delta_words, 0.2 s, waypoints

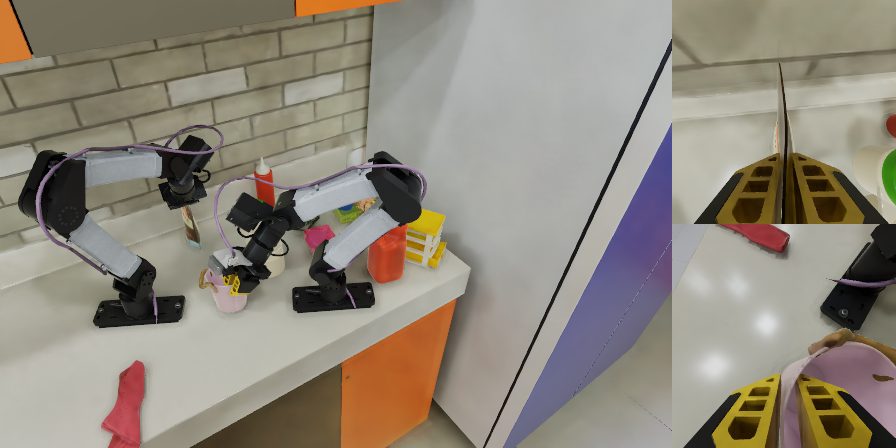R -233 764 703, -55 74 -38, -68 -13 72, 11. L -400 706 971, -26 78 57, 89 -5 46, 7. Camera 848, 0 63 78, 100 -1 0

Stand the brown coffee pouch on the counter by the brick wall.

R down 7 near 7 tipnear 1 ccw 3 tipleft 1 close 11 L right 0 tipaway 0 close 7
